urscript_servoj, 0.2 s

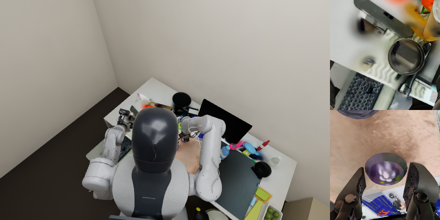R joints 24 -83 -73 -80 -34 -32 4, 434 -188 59, 0 0 -100, 87 48 0, 49. L joints 88 -84 -92 -126 78 -7 -64, 459 241 231, 80 -12 -58, -16 -99 -2, 121. Camera -171 -49 1332, 57 3 -82, 9 -100 3
servoj([0.4228, -1.4483, -1.2781, -1.4017, -0.5851, -0.5511, 0.0744]) # right
rq_move(150) # right
servoj([1.5440, -1.4596, -1.6119, -2.2037, 1.3696, -0.1223, -1.1212]) # left
rq_move(0) # left

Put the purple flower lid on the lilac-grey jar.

servoj([0.4808, -1.4242, -1.2005, -1.5269, -0.4152, -0.5192, 0.2568]) # right
rq_move(240) # right
